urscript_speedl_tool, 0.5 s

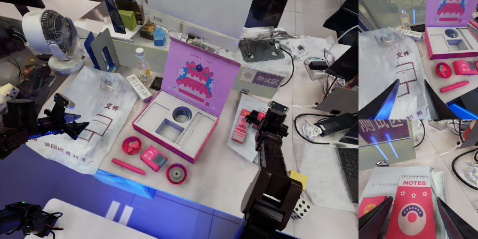R 381 700 427, 39 59 70, 85 5 -52, 85. L -364 585 357, 47 64 60, 79 0 -61, 47. Camera 756, 0 85 52, 100 0 0

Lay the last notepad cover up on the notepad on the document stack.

speedl(in_tool([0.056, -0.004, -0.101, 0.00, 0.01, 0.00]), a=5) # right
rq_move(8) # right
speedl(in_tool([0.000, 0.000, 0.000, 0.00, 0.00, 0.00]), a=5) # left
rq_move(117) # left
